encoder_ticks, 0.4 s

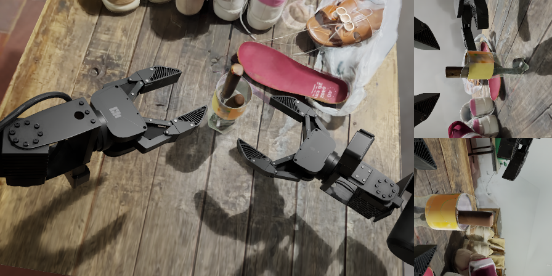R joints 97 -110 -52 -116 -59 -31 1, 418 -69 122, 47 87 -17, 88 -48 0, 102. L joints -42 75 -46 -151 -93 -28 -26, 388 46 220, 64 -66 -40, 72 70 0, 65. Camera 153 28 710, 33 -4 -94, 15 -98 9
3156,795,1453,726,1379,1692,2060,102,1565,2897,1527,335,992,1732,1751,65

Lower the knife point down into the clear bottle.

3139,899,1471,693,1399,1684,2122,102,1570,2918,1532,324,995,1745,1756,66
